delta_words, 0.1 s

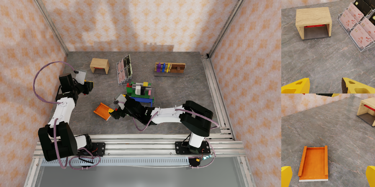R -135 807 386, -77 39 50, 55 0 84, 89. L -314 782 521, 22 57 79, 96 -1 -26, 37. Camera 953, 1 87 49, 100 -1 0

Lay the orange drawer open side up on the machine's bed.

R left 29 down 44 near 17 tipaway 1 ccw 1 tipleft 2 open 3 L right 0 open 1
